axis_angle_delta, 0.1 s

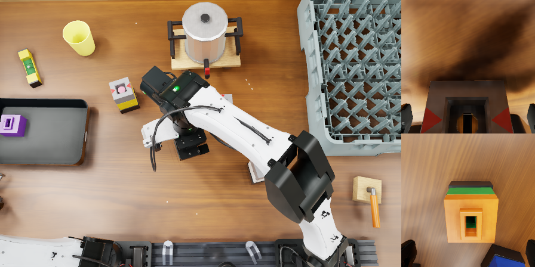R 278 62 106, -2 3 -100, 95 31 -1, 91. L 147 582 26, 44 -25 -86, 51 86 1, 92. Camera 33 24 898, 30 0 -95, -1 -100 -1

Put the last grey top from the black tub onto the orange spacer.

right gripper: 9.1
left rotation: 0.83 0.22 -0.51 0.2; gripper: 5.3
